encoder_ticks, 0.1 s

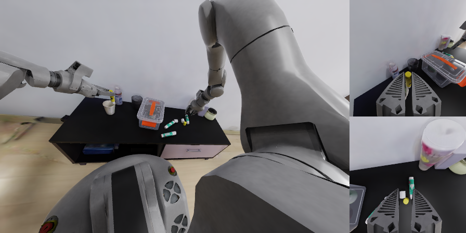R joints 73 6 133 -109 -166 -11 40, 474 -526 386, 34 -10 -93, -44 -89 -6, 45. L joints 18 25 19 -103 -6 59 -53, 648 7 471, 47 -69 -55, -83 -55 -1, 21. Base. Head -32 48. Camera 44 -7 873, 56 -50 -66, -43 -86 28
2874,2111,3559,811,164,1927,2503,45,2255,2332,2265,871,1982,2720,1450,21,0,0,2048,1689,2589

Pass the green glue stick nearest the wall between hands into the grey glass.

2833,2134,3528,812,186,1937,2535,44,2226,2335,2278,903,1986,2725,1443,0,0,0,2048,1690,2589
